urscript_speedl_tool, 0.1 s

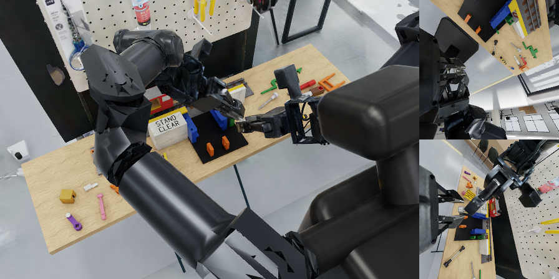R 93 753 560, -72 59 38, 65 36 67, 33. L 72 740 587, 76 64 -5, 62 -75 -21, 11. Camera 1080, 0 83 56, 100 0 0

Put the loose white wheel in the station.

speedl(in_tool([-0.001, 0.003, -0.087, 0.00, 0.00, 0.00]), a=5) # right
rq_move(174) # right
speedl(in_tool([-0.001, -0.010, 0.011, 0.00, 0.00, 0.00]), a=5) # left
rq_move(255) # left
